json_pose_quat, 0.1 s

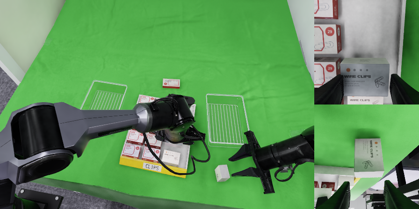R 203 -234 79, -16 63 -76, -97 -24 0, 37. L 270 -54 74, 16 -2 -99, -6 -100 1, 50. Camera 12 -38 689, 51 8 -85, 15 -99 0
{"right": {"position": [0.203, -0.234, 0.079], "rotation": [0.213, -0.737, 0.581, 0.273], "gripper": 0.037}, "left": {"position": [0.270, -0.054, 0.074], "rotation": [0.007, 0.996, -0.032, 0.081], "gripper": 0.050}}

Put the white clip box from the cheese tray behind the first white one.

{"right": {"gripper": 0.039}, "left": {"gripper": 0.040}}
